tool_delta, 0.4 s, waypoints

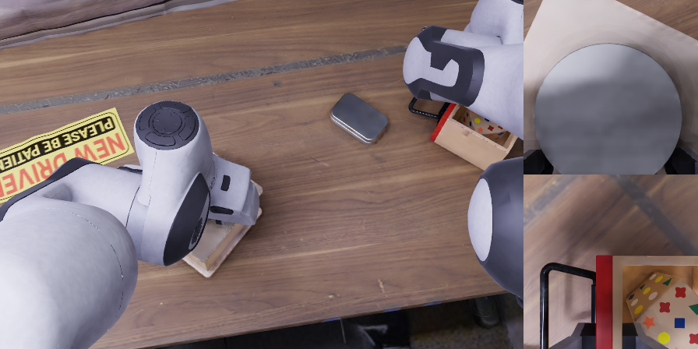R 341 937 529, 1 100 -1, 83 -1 -56, 15. L -105 892 303, -1 100 -2, 98 0 -18, 76. Camera 1018, 0 93 38, 100 0 0

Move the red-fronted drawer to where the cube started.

R500500500500500500522 L497500501500500500502
